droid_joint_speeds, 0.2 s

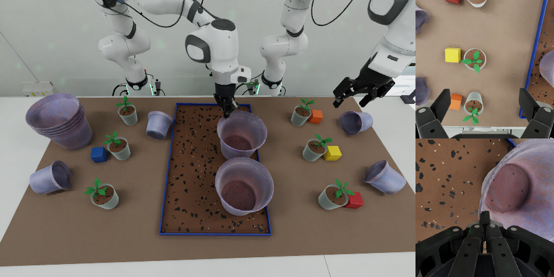R joints 24 10 24 -105 -7 125 -73, 444 68 186, 12 11 -99, 81 56 16, 2. L joints 5 -2 -5 -93 -3 92 2, 553 437 340, -1 -3 -100, 3 -100 3, 88. Camera 1003 -44 802, -58 4 -81, 4 100 2

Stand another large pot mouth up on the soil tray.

[0.02, 0.03, -0.01, -0.01, -0.06, 0.03, 0.07, 1.00, 0.00, 0.00, 0.00, 0.00, 0.00, 0.00, 0.00, 0.00]
